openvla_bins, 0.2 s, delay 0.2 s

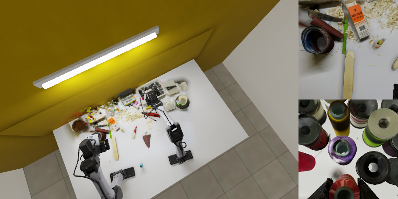R 0 -19 1310, -26 -26 93, 89 -44 12, 25. L -329 290 975, -8 -17 98, 96 -26 3, 94. Camera 1314, 0 -27 -96

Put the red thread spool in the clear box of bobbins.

128 127 128 128 128 128 102 128 128 128 128 128 128 255
